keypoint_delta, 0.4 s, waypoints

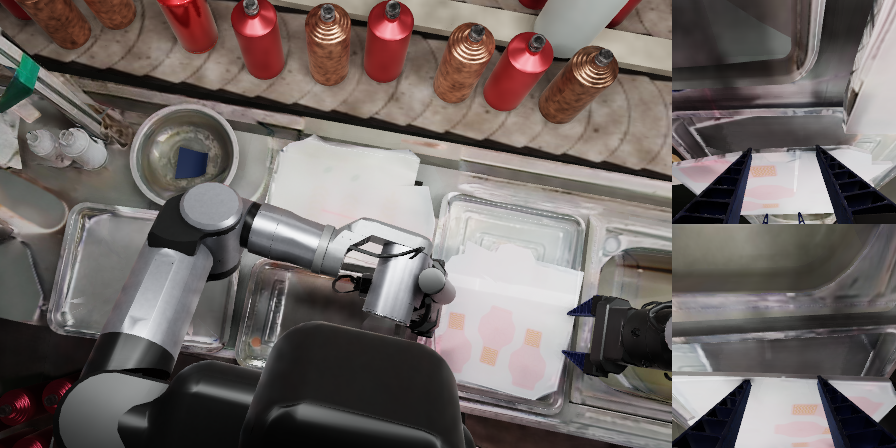R 415 1009 8, -24 97 6, -22 1 -98, 65. L 182 1015 61, 30 95 -7, 21 0 98, 65. Camera 1076, 0 98 20, 100 0 0

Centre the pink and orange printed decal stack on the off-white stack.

R488472506495499505493499496 L500469501507497502504498494
